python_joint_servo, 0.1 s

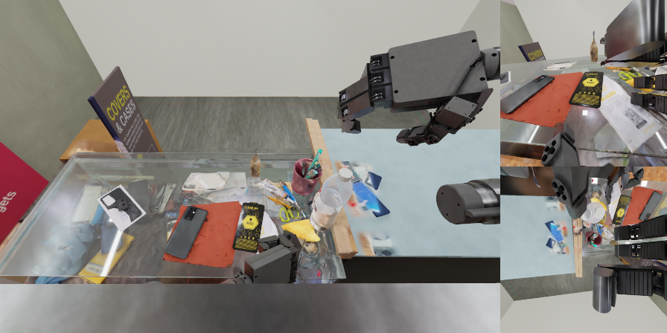R joints -39 82 -98 125 77 -97 151, 385 -253 361, 20 -16 -97, -63 -78 0, 61, tips -59 -57 143, -75 -126 141, -52 -147 140, -6 -90 64. L joints -62 -102 -45 112 -12 -40 -77, 245 -21 43, 54 49 -69, 67 -74 -1, 120, tips -61 50 146, -90 184 128, -68 210 123, -11 105 32. Torso joints 274. Base. Head 0 50. Camera 58 -1 632, 64 0 -77, 0 -100 0
right.servo_j([-0.677, 1.433, -1.716, 2.179, 1.348, -1.689, 2.627])
right.gripper.move(0.061)
right.move_thumb(-0.059, -0.057, 0.143)
right.move_index(-0.075, -0.126, 0.141)
right.move_middle(-0.052, -0.147, 0.140)
right.move_ring(-0.006, -0.090, 0.064)
left.servo_j([-1.087, -1.772, -0.788, 1.963, -0.205, -0.698, -1.349])
left.gripper.move(0.120)
left.move_thumb(-0.061, 0.050, 0.146)
left.move_index(-0.090, 0.184, 0.128)
left.move_middle(-0.068, 0.210, 0.123)
left.move_ring(-0.011, 0.105, 0.032)
torso.move(0.274)
base.move(0.000, 0.000, 0.000)
head.move(0.001, 0.870)

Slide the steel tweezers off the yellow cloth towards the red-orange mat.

right.gripper.move(0.063)
right.move_thumb(-0.059, -0.057, 0.142)
left.servo_j([-1.109, -1.765, -0.803, 1.967, -0.227, -0.715, -1.348])
left.gripper.move(0.123)
left.move_thumb(-0.060, 0.051, 0.145)
left.move_index(-0.089, 0.183, 0.128)
